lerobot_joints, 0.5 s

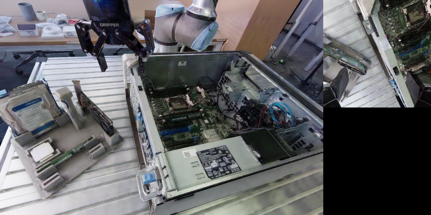R joints 35 -95 115 -105 -83 -31, 239 371 207, -15 6 -99, -90 40 16, 87. Camera 269 689 418, -28 -64 -72, -95 29 12
{"j1.pos": 35.0, "j2.pos": -95.0, "j3.pos": 114.5, "j4.pos": -105.1, "j5.pos": -83.1, "j6.pos": -30.8, "grip.pos": 99}

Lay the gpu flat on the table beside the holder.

{"j1.pos": 13.9, "j2.pos": -88.2, "j3.pos": 116.5, "j4.pos": -111.5, "j5.pos": -75.3, "j6.pos": -28.2, "grip.pos": 99}
